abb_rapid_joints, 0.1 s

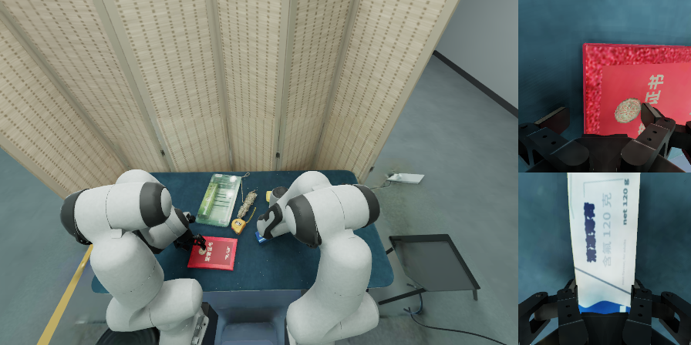R joints 13 17 4 -148 -6 165 35, 416 -111 22, 0 0 -100, -84 -54 0, 49. L joints 13 11 -2 -160 -35 150 1, 290 279 12, -19 -34 -92, 4 -94 34, 85. Camera -112 -48 1077, 65 3 -76, 6 -100 0
T_ROB_R: MoveAbsJ [13.2,17.3,4.3,-148.0,-5.9,165.3,34.9], vmax, fine, tool0;
T_ROB_R: g_MoveTo 48.7;
T_ROB_L: MoveAbsJ [13.4,10.8,-1.5,-159.6,-35.3,150.3,0.5], vmax, fine, tool0;
T_ROB_L: g_MoveTo 85.0;

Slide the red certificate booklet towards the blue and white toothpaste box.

T_ROB_R: MoveAbsJ [11.8,10.6,6.0,-149.4,-3.7,159.9,32.9], vmax, fine, tool0;
T_ROB_R: g_MoveTo 9.4;
T_ROB_L: MoveAbsJ [12.9,10.4,-2.3,-160.0,-36.1,150.5,-0.1], vmax, fine, tool0;
